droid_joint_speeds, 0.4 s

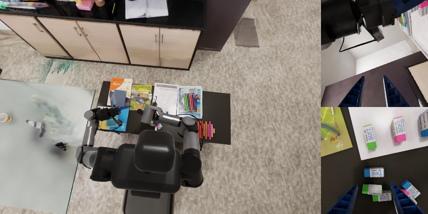R joints -65 -16 66 -88 -46 94 2, 336 38 67, 17 -3 -99, -20 -98 0, 54. L joints -4 41 4 -79 136 77 -56, 368 208 219, 37 -93 1, 36 13 -92, 29. Camera 63 -47 1266, 30 2 -95, 10 -100 1

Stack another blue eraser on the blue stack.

[0.05, 0.04, 0.07, 0.18, 0.06, -0.17, -0.07, 0.46, 0.00, 0.00, 0.00, 0.00, 0.00, 0.00, 0.00, 0.71]
